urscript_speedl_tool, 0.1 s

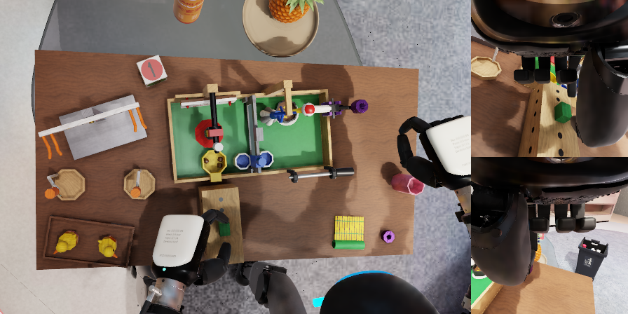R 451 710 10, -11 91 40, 22 41 -89, 0, tips -29 -88 198, -26 -104 207, -11 -72 124, 12 -75 124, 33 -86 130. L 119 752 -180, 70 71 7, -10 0 100, 37, tips 3 76 200, 4 130 208, 10 76 122, 32 81 120, 54 87 122. Camera 1016, 18 98 -5, 98 -18 0

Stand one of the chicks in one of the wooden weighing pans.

speedl(in_tool([0.000, 0.000, 0.000, 0.00, 0.00, 0.00]), a=5) # right
rq_move(255) # right
set_thumb([0.000, 0.000, 0.000]) # right
set_index([0.000, 0.000, 0.000]) # right
set_middle([0.000, 0.000, 0.000]) # right
set_ring([0.000, 0.000, 0.000]) # right
set_little([0.000, 0.000, 0.000]) # right
speedl(in_tool([0.070, -0.120, -0.091, 0.09, 0.22, 0.08]), a=5) # left
rq_move(144) # left
set_thumb([0.000, 0.000, 0.000]) # left
set_index([0.000, 0.000, 0.000]) # left
set_middle([0.000, 0.000, 0.000]) # left
set_ring([0.000, 0.000, 0.000]) # left
set_little([0.000, 0.000, 0.000]) # left
